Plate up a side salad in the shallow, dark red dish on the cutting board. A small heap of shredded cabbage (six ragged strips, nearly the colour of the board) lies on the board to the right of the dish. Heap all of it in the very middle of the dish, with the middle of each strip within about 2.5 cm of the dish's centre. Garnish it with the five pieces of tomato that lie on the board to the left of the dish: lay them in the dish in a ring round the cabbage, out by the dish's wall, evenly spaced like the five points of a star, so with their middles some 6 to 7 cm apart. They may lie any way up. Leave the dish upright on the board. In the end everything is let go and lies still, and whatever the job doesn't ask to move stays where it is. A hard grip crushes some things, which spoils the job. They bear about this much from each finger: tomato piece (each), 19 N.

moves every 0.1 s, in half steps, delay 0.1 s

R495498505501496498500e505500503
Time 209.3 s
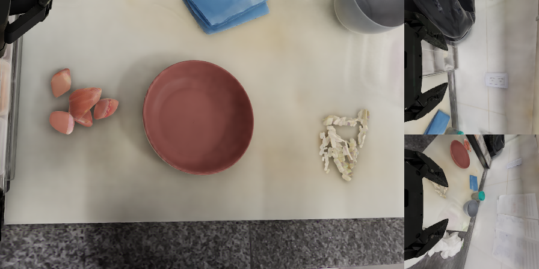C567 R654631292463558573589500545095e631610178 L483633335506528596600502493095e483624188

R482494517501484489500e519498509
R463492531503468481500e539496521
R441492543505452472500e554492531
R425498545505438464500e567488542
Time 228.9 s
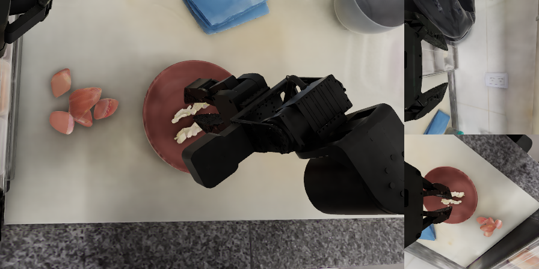C567 R555671295481595523441470575026e645602259 L483633335506528596600502493095e483624188

hold
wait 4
R500474500
R500446500
R532424504499480496510
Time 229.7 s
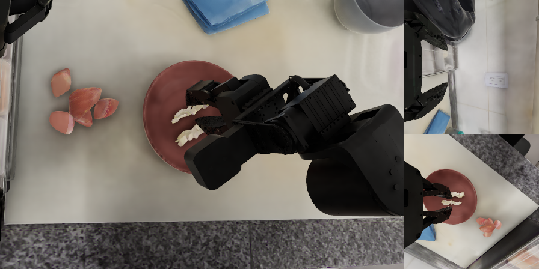C567 R556668293482596522441471575026e647600258 L483633335506528596600502493095e483624188

R567418502494460493510
R613448511495448489508
R630478514498438486500
R645496514497438482500
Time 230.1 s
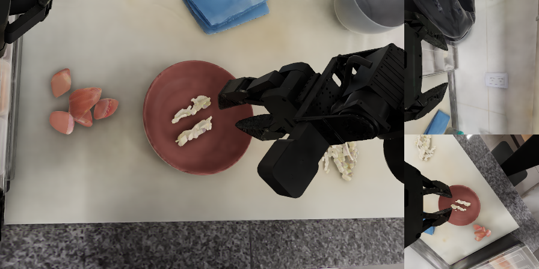C567 R569657289480598509417478552035e661585257 L483633335506528596600502493095e483624188

R595496520501466487500e539448469
R592496518501466487500e526464474
R609502495498442484500
R638502504501438481500
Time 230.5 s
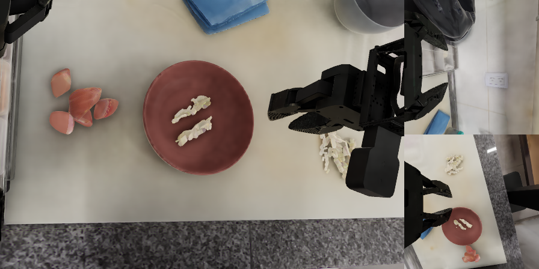C567 R589657289488599501402488518035e671572251 L483633335506528596600502493095e483624188

R637514508504444482500
R636530506504450484500
R602538503501472489500
R573538501501492496500
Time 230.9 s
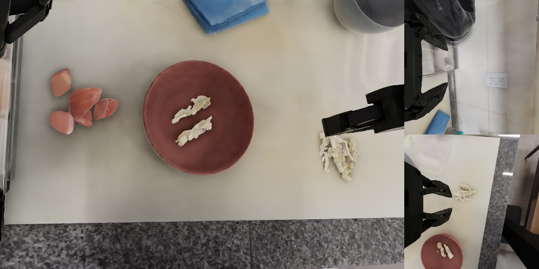C567 R615662288498600500402498478035e674565247 L483633335506528596600502493095e483624188

R533524499
R516508498
hold
hold
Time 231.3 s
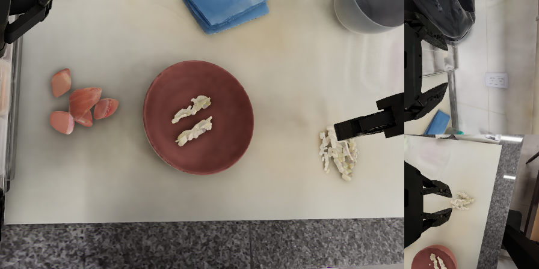C567 R622666288499600500403499477035e675564245 L483633335506528596600502493095e483624188

R500520500
R500540500
R499542496
R499532496
R498516499500500500464
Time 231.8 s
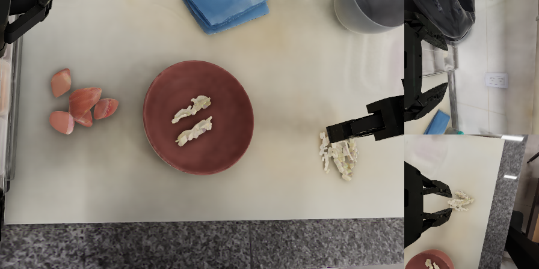C567 R622672288499600500403499476035e674566246 L483633335506528596600502493095e483624188

R498506501499500498464
R499502502500500500474
R498500501500500500489
R502500501502500499489
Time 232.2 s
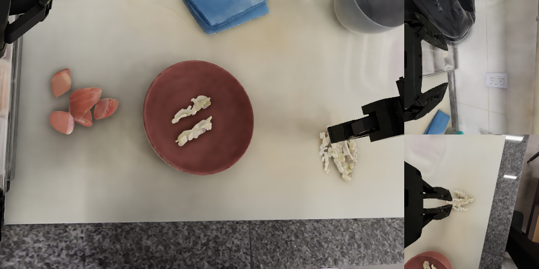C567 R622673288500600500403500477011e674567246 L483633335506528596600502493095e483624188

R502500501502500499489
R500488500
R499476498
R501454504
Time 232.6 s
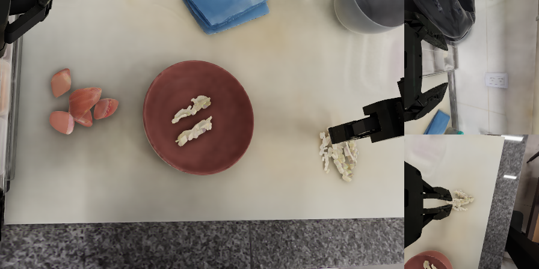C567 R622672288500600500403500477011e674566246 L483633335506528596600502493095e483624188

R502436506
R501438510
R503450510
R502472508
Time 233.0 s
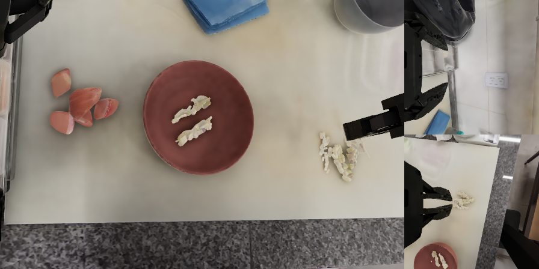C567 R622662288500600499403500477011e676563244 L483633335506528596600502493095e483624188

R502490506
hold
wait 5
R472496504500494500490
R445492505500488500490
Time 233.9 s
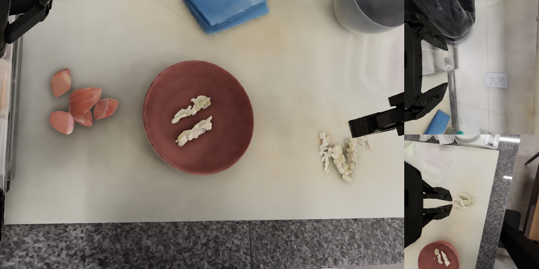C567 R621659288500600500403500476011e675563245 L483633335506528596600502493095e483624188

R394490506499478502490
R368490509499472502490
R345494511499470502490
R345496511501470502490
